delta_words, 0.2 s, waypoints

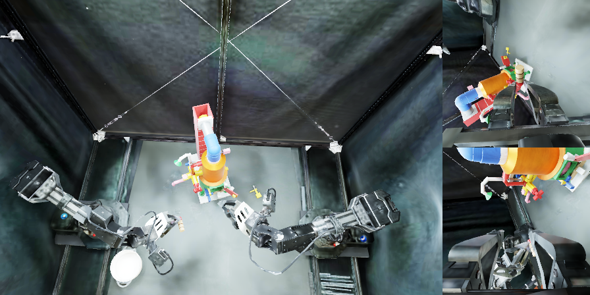R 42 861 214, -62 54 57, 40 84 -36, 32. L -116 970 192, 66 68 32, -57 74 -36, 15. Camera 1226, 4 90 44, 100 -4 0

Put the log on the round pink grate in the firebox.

R left 6 down 10 near 21 tipaway 6 ccw 1 tipright 1 open 1 L right 29 up 21 away 15 tipaway 1 tipright 5 close 15
